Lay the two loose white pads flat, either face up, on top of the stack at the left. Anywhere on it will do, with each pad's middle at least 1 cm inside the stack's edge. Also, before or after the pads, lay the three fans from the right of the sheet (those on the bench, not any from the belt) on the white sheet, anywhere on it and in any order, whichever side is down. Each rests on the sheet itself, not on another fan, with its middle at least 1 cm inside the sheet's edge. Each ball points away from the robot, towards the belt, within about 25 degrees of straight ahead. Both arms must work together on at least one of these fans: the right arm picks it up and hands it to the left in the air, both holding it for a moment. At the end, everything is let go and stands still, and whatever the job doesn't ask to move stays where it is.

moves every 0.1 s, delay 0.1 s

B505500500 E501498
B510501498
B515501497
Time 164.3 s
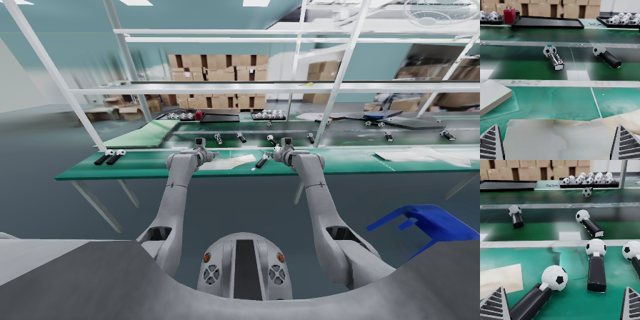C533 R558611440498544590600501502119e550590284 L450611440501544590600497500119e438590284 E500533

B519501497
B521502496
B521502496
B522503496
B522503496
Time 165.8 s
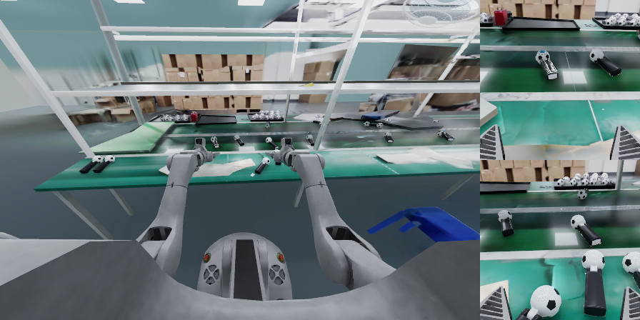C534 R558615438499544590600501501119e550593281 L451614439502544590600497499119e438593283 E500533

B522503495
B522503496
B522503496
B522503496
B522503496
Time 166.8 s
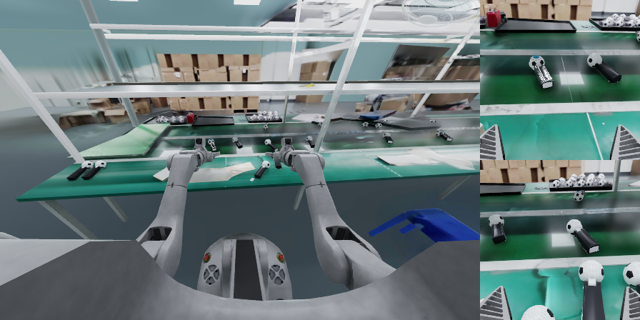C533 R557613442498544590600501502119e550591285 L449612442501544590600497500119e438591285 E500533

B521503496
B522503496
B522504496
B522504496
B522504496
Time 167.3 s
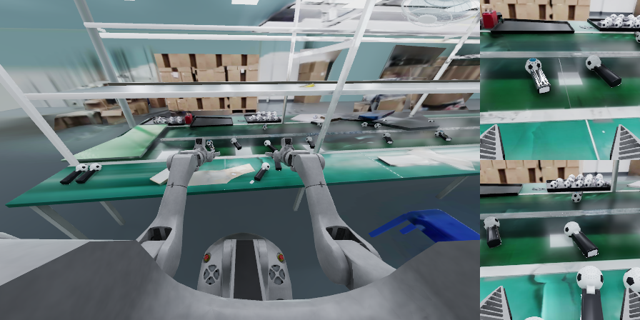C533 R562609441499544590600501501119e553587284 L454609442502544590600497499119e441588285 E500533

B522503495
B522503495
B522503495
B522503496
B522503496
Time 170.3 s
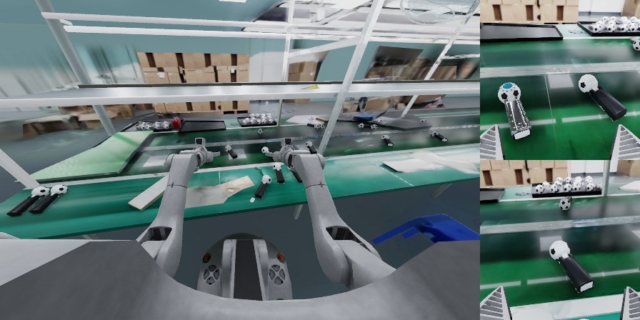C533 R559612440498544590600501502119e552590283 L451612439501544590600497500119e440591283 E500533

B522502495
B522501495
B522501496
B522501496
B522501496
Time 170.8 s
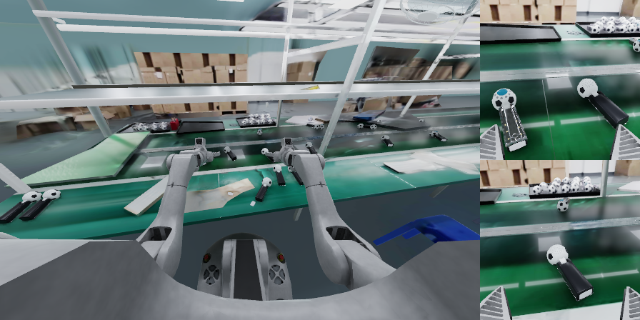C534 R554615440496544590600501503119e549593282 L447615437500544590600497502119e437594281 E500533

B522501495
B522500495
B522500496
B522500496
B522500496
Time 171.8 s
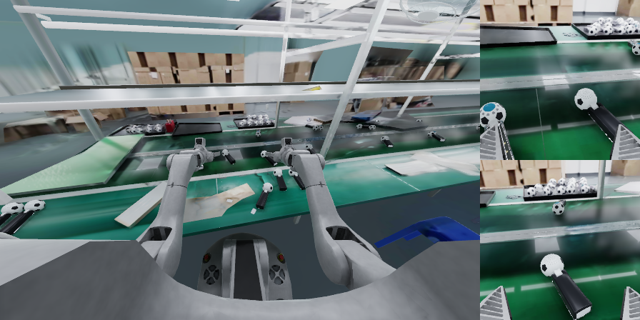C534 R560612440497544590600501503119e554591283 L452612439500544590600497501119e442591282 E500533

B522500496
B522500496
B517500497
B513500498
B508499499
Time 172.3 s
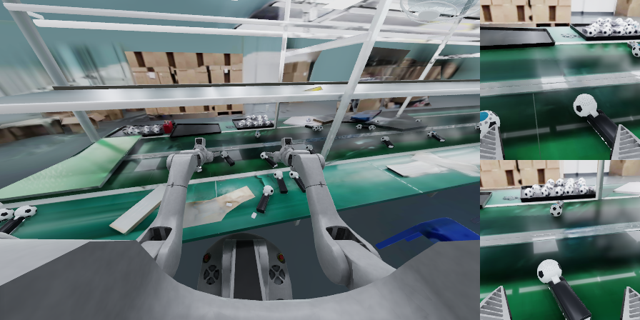C533 R557612440497544590600501502119e551590283 L449612439501544590600497501119e439590282 E500533

hold
hold
hold
hold
R502500496499499500500 L502501496499503501500
R505501492498498500500 L504502492497506502500
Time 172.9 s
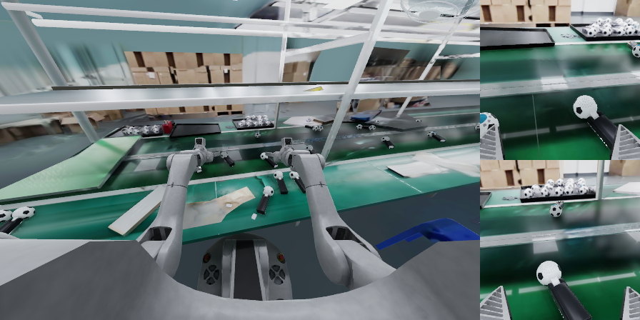C533 R559610441498544590600501502119e552588284 L452609441502544590600497499119e438588285 E500533

R510503485497497499493 L508505483494512503500
R513506479495496499493 L511506476492516504500
R518508471493495498490 L509506473492518505500
R521508466492494498494 L509506472491519506500
R524509463491493498490 L507506472491520506500
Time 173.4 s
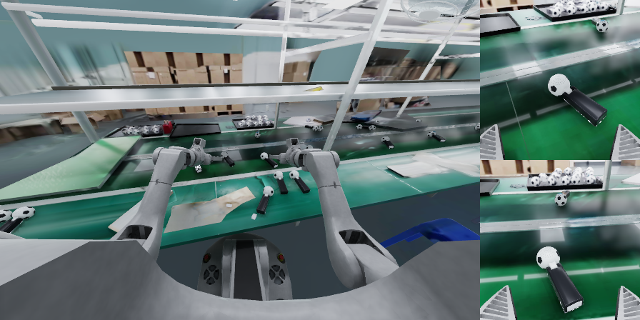C533 R564611432492551586600500509107e560590282 L458612431521555581597501475119e424583285 E500533

R525509462491493497494 L505504473491520506500
R526508462492493497490 L504506474491519507500
R525509461491493497494 L503506475491519507500
R526510461491493497490 L503504476491519506500
R525508461491493497494 L502501479492519506500
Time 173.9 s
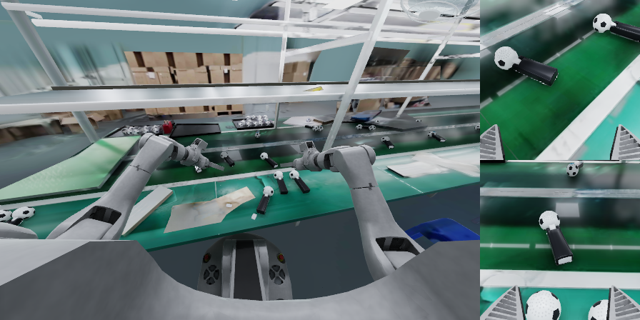C533 R575614414483563576598499522089e580589278 L464617416541570559581502441119e406567291 E500533

R525508462491494497490 L504499480492519506500
R530509463491495496494 L504498481492519506500
R532511466491495495492e550476484 L505498479495518509485
R529513469492494496495 L506498476498517513485
R522513478496498498495 L509500473498517514480
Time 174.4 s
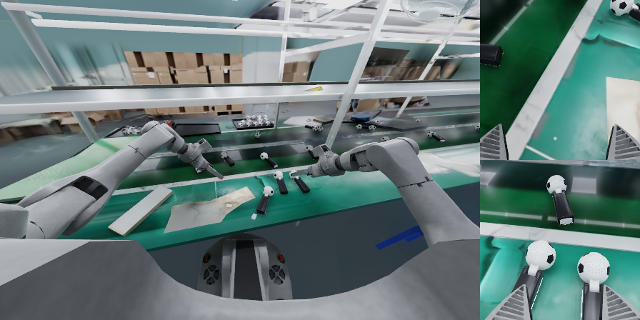C533 R584617397477573564594500534074e603581271 L469621402546583532556501417106e400549300 E500533

R520514484500502500500 L510500474498517514488e500467516
R513517487505505502500 L510499477499517514481e502465518
R511519490508507502500e492516456 L509494480499517513488
R507521491506507502500e491514461 L510494480499518513481
R505519493505506503500 L511497480499518513488
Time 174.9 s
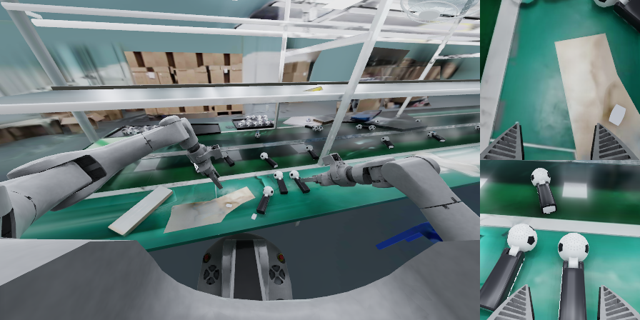C533 R594623392481569570596499527071e606583257 L473624387531594515527506404073e402535308 E500533

R503512496504504503500 L513498479498518513481e518468522
R504510497503503501500 L513499479498518513488e522466523
R504505499502502500500 L513494486499518513481
R502502499 L513498486499518513488
L511501489499515511486
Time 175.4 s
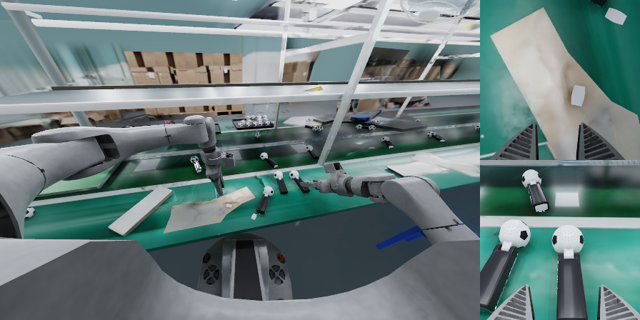C533 R595628390483565574598501522071e603586249 L478627374510599502495503400040e411523318 E500533

L508504491499513509492e526478514
L507513493500508505500e518488509
Re505496497 L508520495501503501500
Re506496498 L504523494
R499501499 L501522493
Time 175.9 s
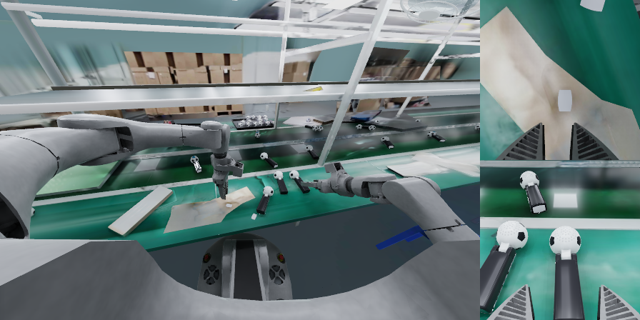C533 R596627391484564575598500521071e603586248 L481633371500600501480501402028e421519323 E500533

R498502499 L500513497e505497502
R498502499 L500506497e504493502
R498502499 L502497503
L502499501
hold
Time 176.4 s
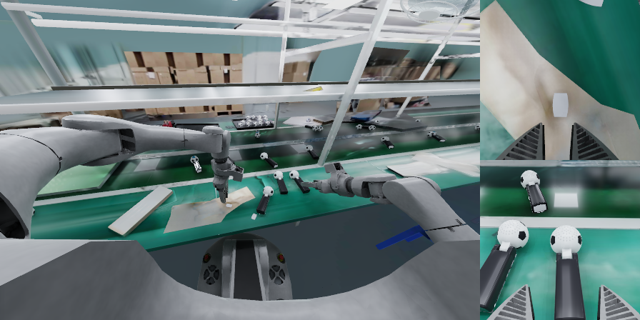C533 R596628390484564575598500521071e604585248 L481638369500600500481500402028e422519324 E500533

hold
hold
L502502499
L504504498
L504505497
L503506497e507491503
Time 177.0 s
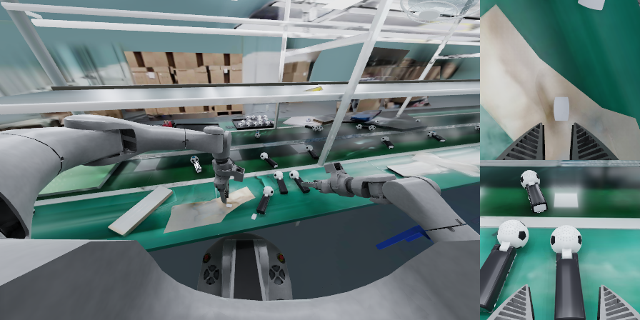C533 R596628390484564575598500521071e604585248 L482638369500600501480501402028e423519324 E500533

L503506497e509489503
L504500504
L505502502
L504505499
L503506497
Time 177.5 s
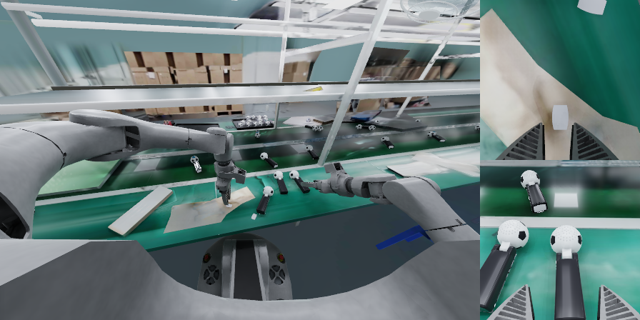C533 R596628390484564575598500521071e604585248 L484641369500600501480501402028e426517325 E500533

L503506497e506496502
L503506497e507495502
L503502502
L502504501
L501507499
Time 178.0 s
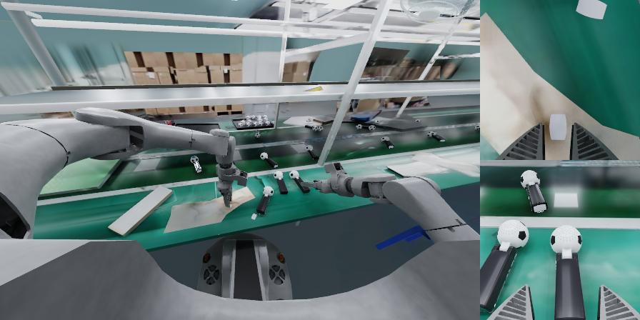C533 R596628390484564575598500521071e604585248 L486643368500600500480500402028e428517326 E500533

L501507498
L500506498
L500505499
L500505499
L500505499e502497501
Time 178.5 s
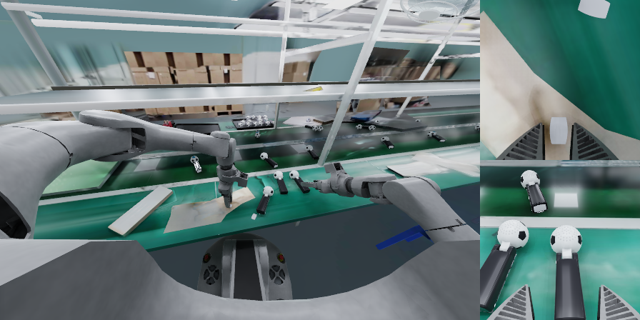C533 R596628390484564575598500521071e604585248 L486645368500600500481500402028e429518326 E500533

L499505499e502497501
L500501501
L500500500
hold
L500499500
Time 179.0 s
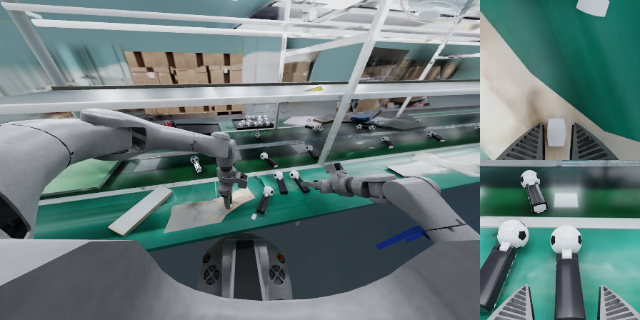C533 R596628390484564575598500521071e604585248 L486646367500600500481500402028e429517326 E500533

hold
L499501499
L499503499
L499502499
L499502498
L499502498
L499502498
L499502498
L499501499
L499501499
L499501498
L499501498499500500495
L499501499499500500495
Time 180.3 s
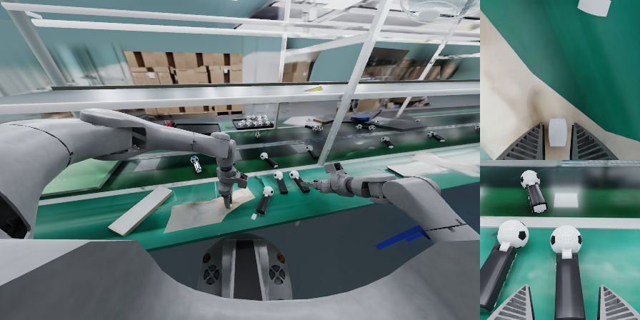C533 R596628390484564575598500521071e604585248 L486646368500600501480501402028e429517326 E500533

L499502499499500500495
L499502499500500500495
L499501498500500500495
L499501498500500500495
L499501499500500501495
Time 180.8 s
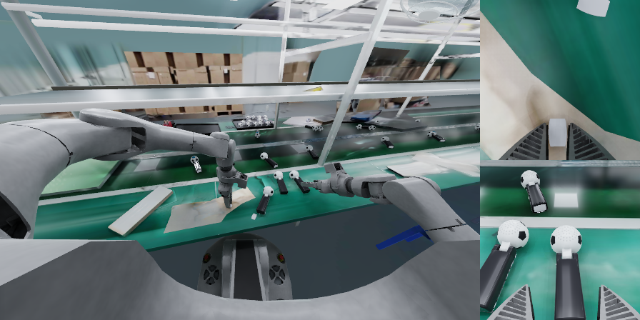C533 R596628390484564575598500521071e604585248 L486646368500600500480500402020e429517326 E500533

L499501499500499501495
L499501499500499500495
L499501499500500500495
L499501499500500500508
hold
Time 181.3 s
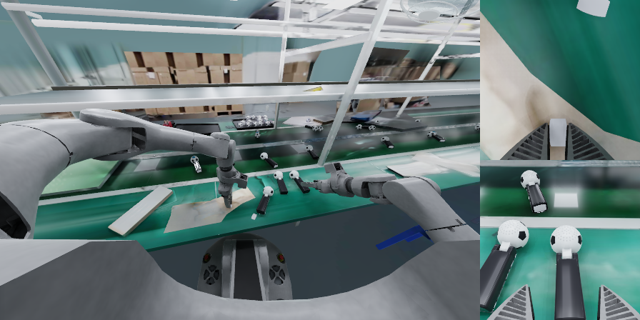C533 R596628390484564575598500521071e604585248 L486646367500600500480500402018e429517326 E500533

hold
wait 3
L499491500
L499481500
L493472504500497501500
L488468508500495500500
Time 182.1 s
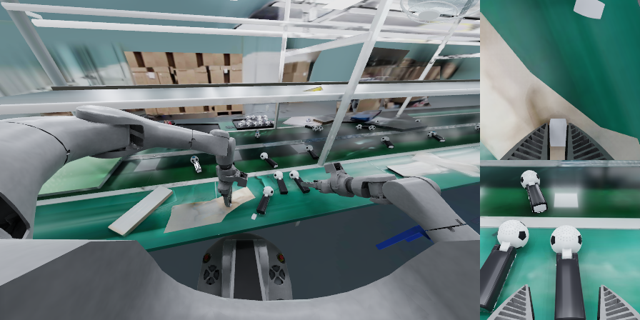C533 R596628390484564575598500521071e604585248 L486643367500600500481500402018e428515326 E500533

L473477518500488500500
L460487525500480500500
L446495529500475501500
L439498529500474500500
L435500526500473500500
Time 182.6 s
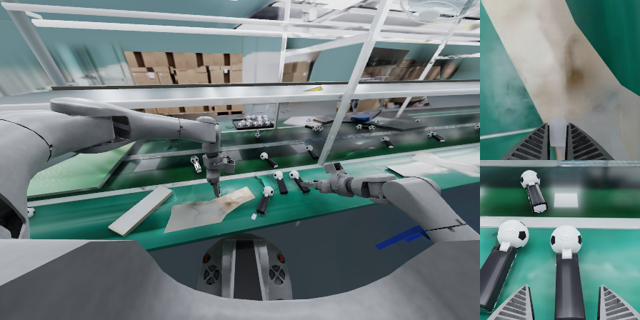C533 R596628390484564575598500521071e604585248 L468635377500600500509500400018e421511323 E500533

L432500523500473500500
L430500519500473500500
L429500516500473500500e487499493
L428500511500474500500e489499493
L426498511500475501500
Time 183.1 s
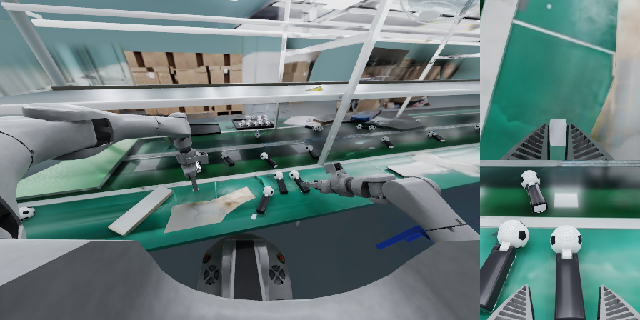C533 R596628390484564575598500521071e604585248 L435636387500600499552499414018e413513319 E500533

L431497507500476500500
L438499501500478500500
L445500498500481500500
L451500495500483499500
L461500495500485499500
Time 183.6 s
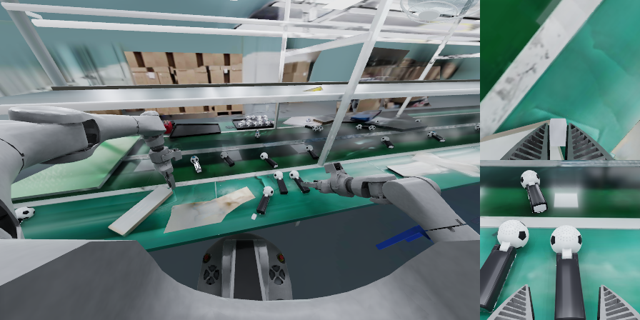C533 R596628390484564575598500521071e604585248 L402635390499600500579501439018e410514318 E500533

L468500496500487499500
L480500498500490499500
L487501499500492499500
L491503500500496499500
L492504500
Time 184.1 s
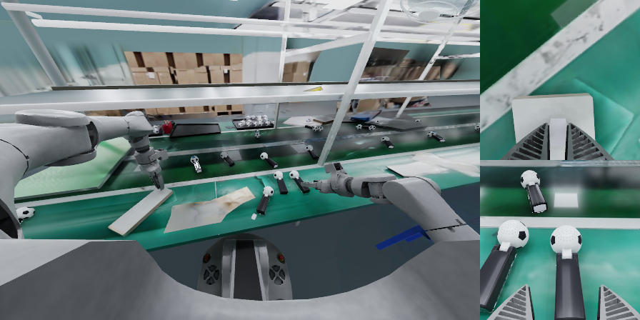C533 R596628390484564575598500521071e604585248 L388635388499600500590501455018e411515318 E500533

L495507500
L496511499
L499511499
L500508500e509504505
L500504501e507501504
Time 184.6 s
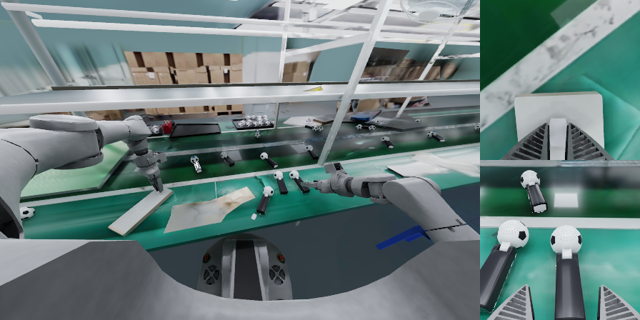C533 R596628390484564575598500521071e604585248 L386640387500600499590500456018e413518319 E500533

L500497505
L501497504
L501499502
L502499502
L502499501
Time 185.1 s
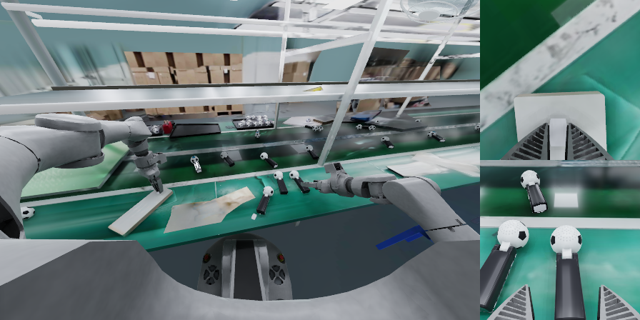C533 R596628390484564575598500521071e604585248 L386640387500600499590500456018e415518320 E500533

L501499501
hold
hold
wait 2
L501500500500500500514
L500500500500500500513
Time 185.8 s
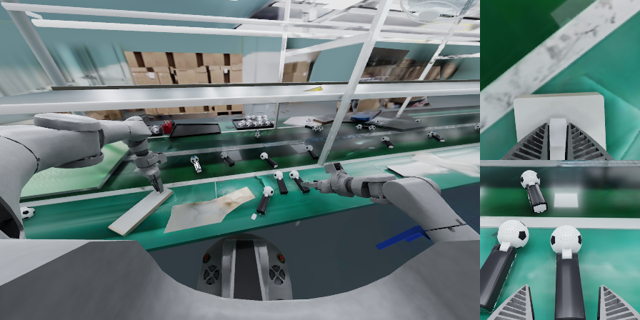C533 R596628390484564575598500521071e604585248 L386640388500600500590500456020e414518320 E500533

L500500500500500500508
hold
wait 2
L502490500
L504481499
L518481494
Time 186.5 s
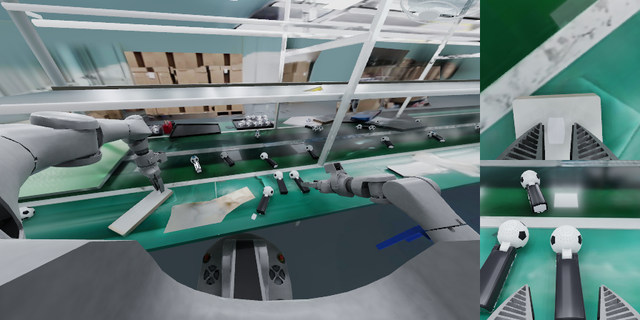C533 R596628390484564575598500521071e604585248 L388638388500600500589500455029e413516319 E500533

L532486489
L549492483
L557498478
L561504472
L559505472
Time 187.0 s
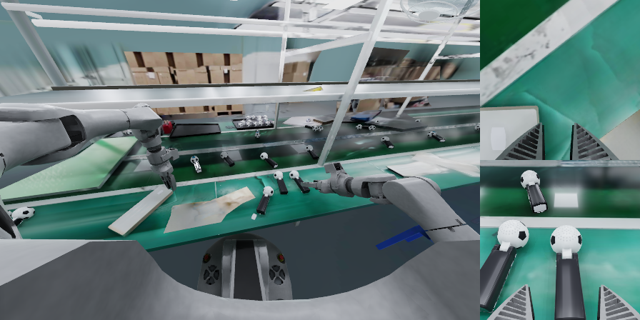C533 R596628390484564575598500521071e604585248 L410633382501600501590499456029e405511313 E500533

L563498479
L572496479e511490507
L576498476500502501500e514493509
L581498476
L580498477
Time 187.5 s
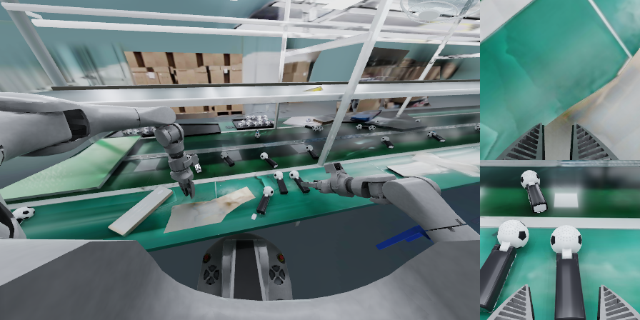C533 R596628390484564575598500521071e604585248 L439634372501600499590499456029e408507315 E500533

L576499478e528489516
L568499483
L566498487
L566500484
L565502481501502501500e544490514
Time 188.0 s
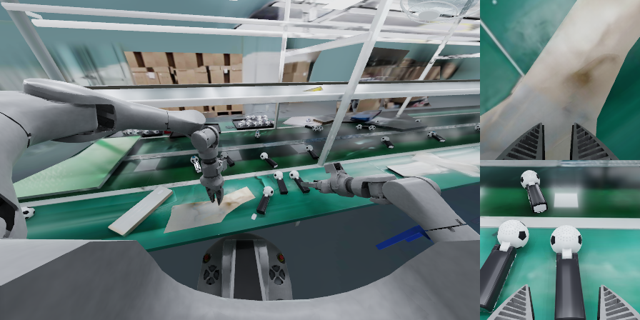C533 R596628390484564575598500521071e604585248 L475634361501600499590499455029e422504322 E500533

L564502481e550488513
L565499484
L557500485
L550502486
L539506488e541493501
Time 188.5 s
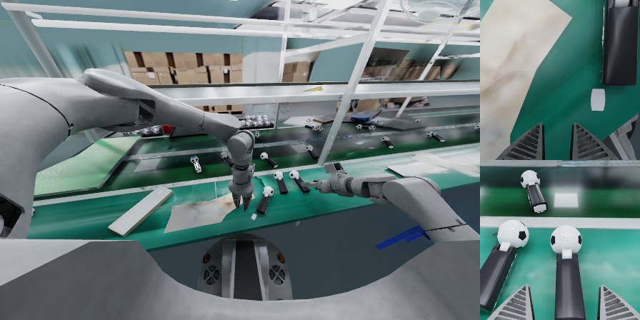C533 R596628390484564575598500521071e604585248 L505634352500600500589500454029e442501327 E500533

L531508490e538492498
L520508498
L511513499
L503512498
L500506499e506499499
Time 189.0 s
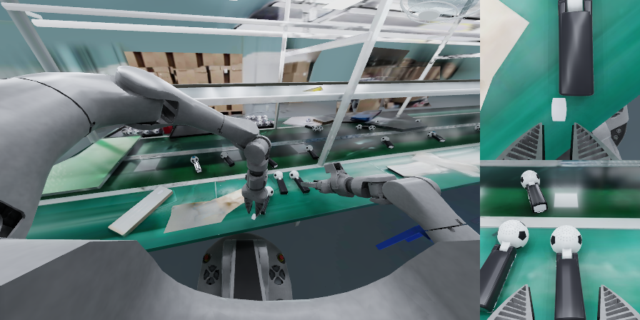C533 R596628390484564575598500521071e604585248 L516637348500600500589500454029e455501327 E500533

L499503501e505497499
L500500502
hold
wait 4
L501502502
L502505503
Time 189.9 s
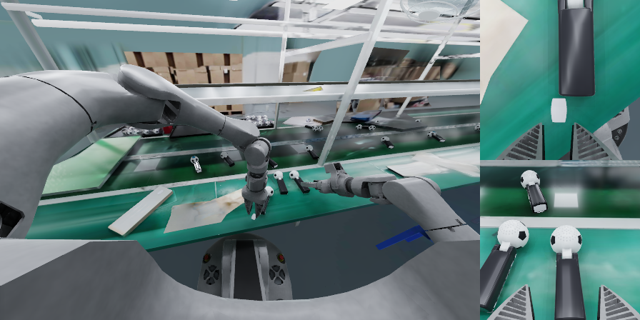C533 R596628390484564575598500521071e604585248 L516639349500600500589500454029e457501327 E500533

L502507502
L500506500
L499505501e508499499
L499506502e509500499
L502504504
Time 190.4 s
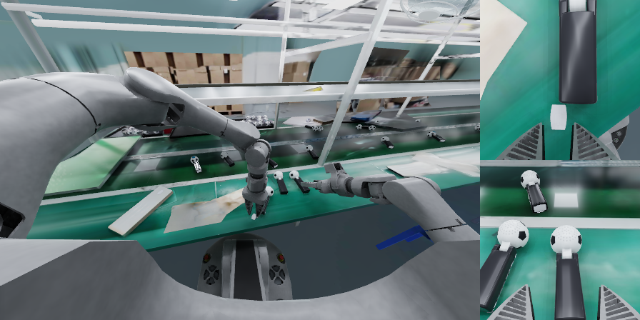C533 R596628390484564575598500521071e604585248 L517641350500600500589500455029e459502327 E500533

L501503501
L500506500
L499507501
L499508501
L499506500
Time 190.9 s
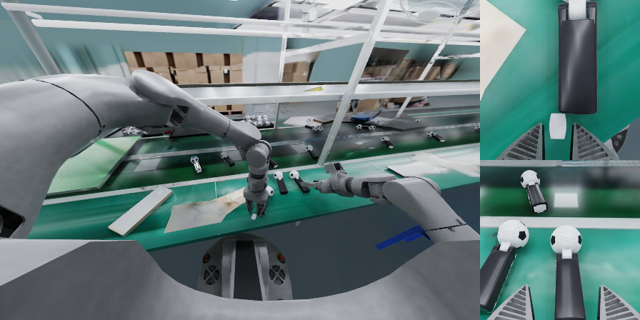C533 R596628390484564575598500521071e604585248 L518643352500600500589500455029e461503327 E500533

L499506499
L499507500
L499508500
L498507499
L498506498
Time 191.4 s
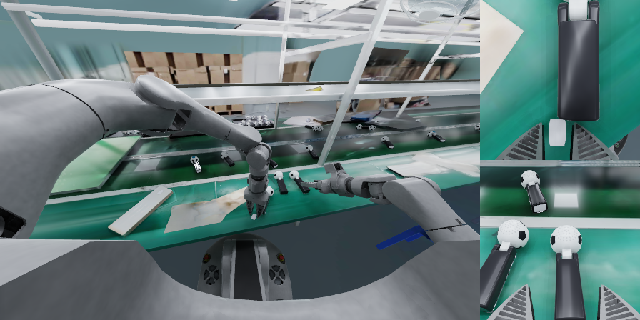C533 R596628390484564575598500521071e604585248 L519645352500600500589500455029e462505327 E500533

L498505499
L498505499
L498505499
L498505499
L500500500500500500500
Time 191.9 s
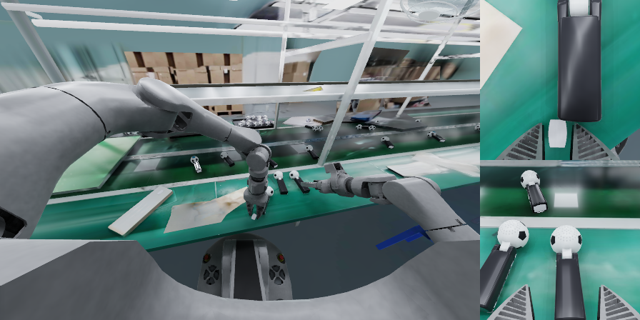C533 R596628390484564575598500521071e604585248 L518647352500600500589500455029e462506327 E500533

hold
L500500500
hold
L500501500
L500502500
L500502500
L500502500
L500502500
L500502500
L500502500
L500502500
L500502500
L500502500
L500502500500500500495
L500502500500500500495
L500502499500500500495
L500501499500500500495
L500501498500501500495
L500501498500501500495
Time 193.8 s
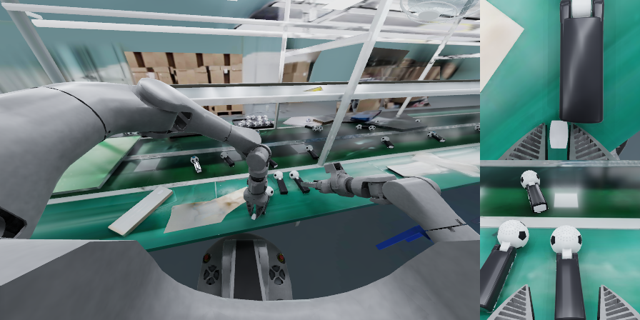C533 R596628390484564575598500521071e604585248 L518647352500600500589500455021e462506327 E500533

L500501498500501500495
L500501498500501500495
L501501498500500500495
L501501499500500500495
L500501499500500500495
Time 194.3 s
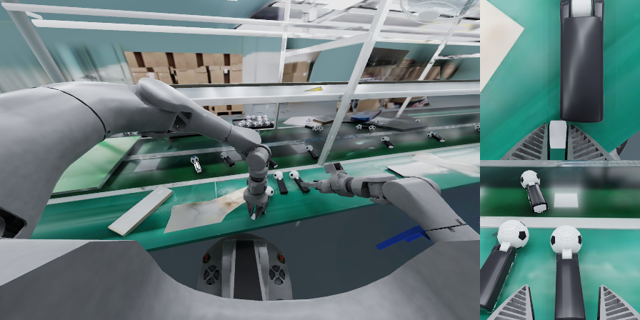C533 R596628390484564575598500521071e604585248 L518647352500600500589500455018e462506327 E500533

L500501499500500500508
hold
hold
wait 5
L501490499
L500480498
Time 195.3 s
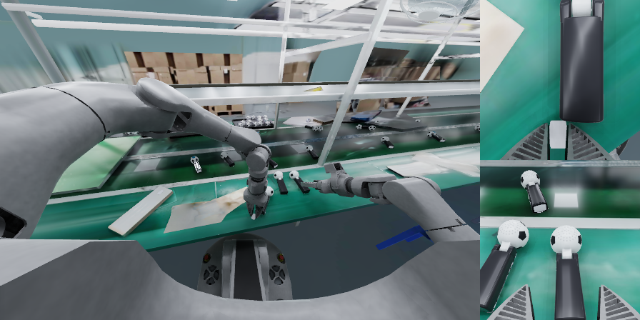C533 R596628390484564575598500521071e604585248 L518647352500600500589500455018e461505327 E500533

L493470506
L486467513
L468477525500500501500
L455489534499499501500
L441497541500498501500
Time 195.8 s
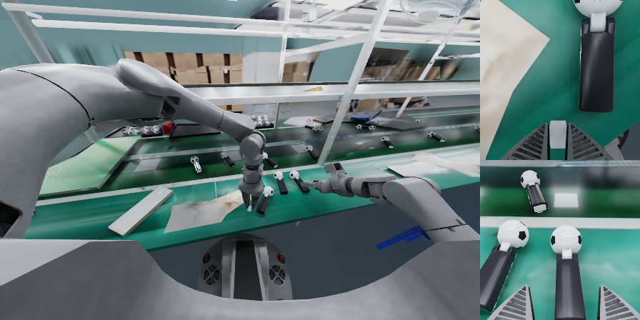C533 R596628390484564575598500521071e604585248 L511636358500600500590499456018e456499327 E500533

L436499540500498500500
L431500534499498501500
L429501530499497501500
L427501525499497501500e466510499
L426501521e466509497
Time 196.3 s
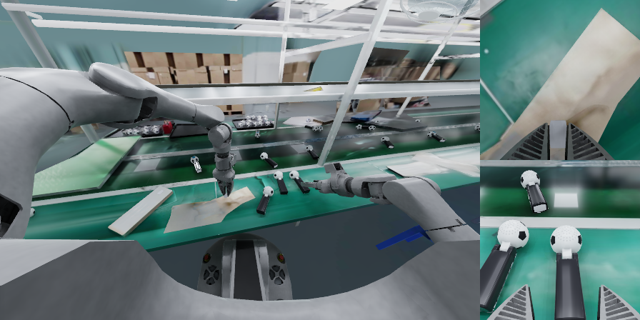C533 R596628390484564575598500521071e604585248 L479635377500600500591500459018e443500327 E500533

L424503514499497500500
L425501511499497500500
L425500507499497500500
L425500503499497500500
L424500499499497500500
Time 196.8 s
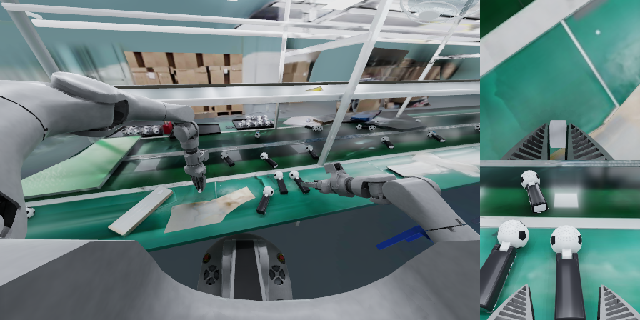C533 R596628390484564575598500521071e604585248 L443635385500600500592500462018e427503324 E500533

L423499496499496501500
L427498494500497500500
L431497493501497500500
L440497491
L447497491
